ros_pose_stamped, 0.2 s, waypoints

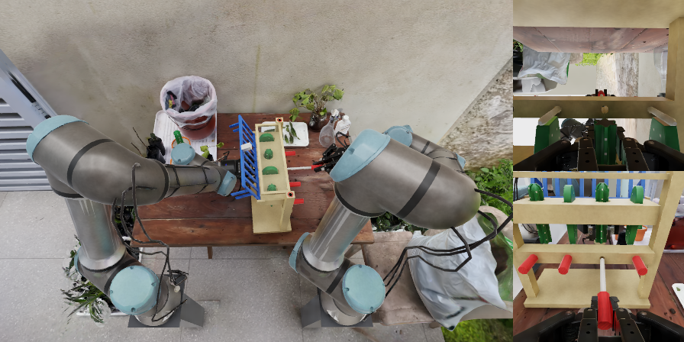R 426 -241 145, -6 86 -50, 100 7 -1, 17. L 414 -62 168, 7 -100 7, 100 7 0, 27. Camera -134 -17 1036, 52 0 -85, 0 -100 0
right_pose: {position: {x: 0.4261, y: -0.2414, z: 0.1447}, orientation: {x: -0.592, y: -0.632, z: -0.339, w: 0.367}}
right_gripper: {position: 0.0169}
left_pose: {position: {x: 0.4137, y: -0.0623, z: 0.1685}, orientation: {x: 0.467, y: 0.499, z: -0.498, w: 0.533}}
left_gripper: {position: 0.0273}

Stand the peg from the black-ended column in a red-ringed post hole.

right_pose: {position: {x: 0.4266, y: -0.2456, z: 0.1439}, orientation: {x: -0.592, y: -0.632, z: -0.339, w: 0.369}}
right_gripper: {position: 0.0001}
left_pose: {position: {x: 0.4139, y: -0.0623, z: 0.1683}, orientation: {x: 0.467, y: 0.499, z: -0.498, w: 0.533}}
left_gripper: {position: 0.0263}
